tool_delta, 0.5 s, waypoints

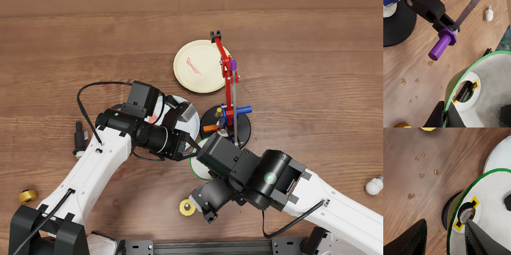R 61 724 134, -19 96 21, -63 -29 72, 34. L 1 748 196, 78 62 -9, 55 -74 -39, 3. Camera 917, -1 95 32, 100 1 0

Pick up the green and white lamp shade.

R500501500500500502466 L500500500500500500497
